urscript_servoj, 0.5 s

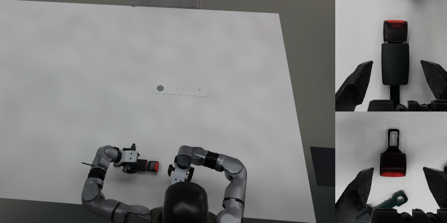R joints -85 -28 88 10 9 -13 72, 188 9 56, -35 9 -93, 22 97 2, 72. L joints -34 72 -42 23 -27 -16 -74, 236 198 54, -1 -64 -76, -100 1 1, 71. Camera -2 51 1121, 43 3 -90, 7 -100 1
servoj([-1.4766, -0.4809, 1.5311, 0.1736, 0.1503, -0.2198, 1.2597]) # right
rq_move(32) # right
servoj([-0.5936, 1.2578, -0.7299, 0.3982, -0.4769, -0.2838, -1.2858]) # left
rq_move(35) # left

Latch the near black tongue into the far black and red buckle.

servoj([-1.4766, -0.4853, 1.5344, 0.1772, 0.1494, -0.2062, 1.2608]) # right
servoj([-0.5983, 1.2593, -0.7400, 0.3994, -0.4840, -0.2877, -1.2810]) # left
rq_move(32) # left
